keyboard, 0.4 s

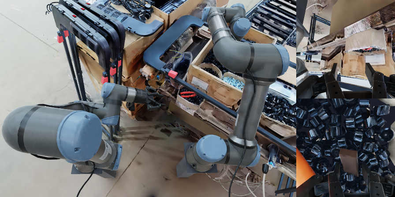R 459 890 794, 0 98 18, -80 10 -60, 42. L 70 838 454, 87 48 7, -11 6 99, 53. Camera 1016, -1 87 49, 100 1 0

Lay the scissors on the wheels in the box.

R> r27 s8 L> x1
